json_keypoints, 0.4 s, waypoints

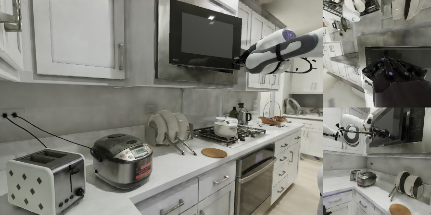R 502 -368 628, 88 -45 -16, 46 89 2, 0. Camera 1 592 440, 79 -61 -9, -62 -79 1
{"arm": {"points": [396.1, -313.9, 646.2, 497.1, -376.6, 627.3, 506.2, -358.8, 627.8]}}

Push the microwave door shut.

{"arm": {"points": [448.3, -336.5, 653.0, 549.1, -400.3, 636.4, 558.4, -382.4, 636.4]}}
